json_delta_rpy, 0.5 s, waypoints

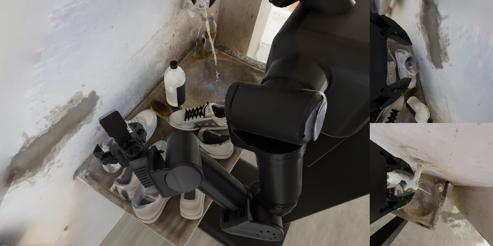R 453 -286 368, 0 1 -100, -96 -30 0, 59. L 380 337 267, 79 -20 -57, -24 -97 0, 103. Camera 5 483 887, 30 -43 -85, -82 -57 0

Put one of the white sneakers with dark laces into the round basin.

{"right": {"position": {"x": -1.1, "y": 0.7, "z": -5.5}, "rotation": {"roll": 0.1, "pitch": 0.1, "yaw": -0.2}, "grip": 0.42}}
